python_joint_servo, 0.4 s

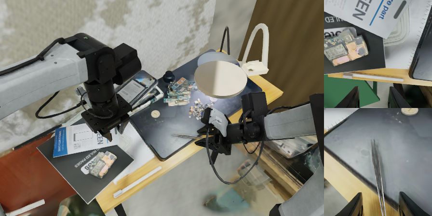R joints 3 95 33 0 -50 -59, 289 -165 29, 26 79 -56, 96 -28 5, 38. L joints -42 106 95 -81 4 -80, 243 79 140, -7 -3 -100, 62 -79 -2, 31. Camera -92 -32 658, 62 -2 -78, -4 -100 0
right.servo_j([0.057, 1.656, 0.577, -0.002, -0.876, -1.022])
right.gripper.move(0.038)
left.servo_j([-0.729, 1.848, 1.661, -1.420, 0.068, -1.391])
left.gripper.move(0.031)

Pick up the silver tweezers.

right.servo_j([0.058, 1.656, 0.572, 0.008, -0.864, -1.013])
right.gripper.move(0.000)
left.gripper.move(0.030)
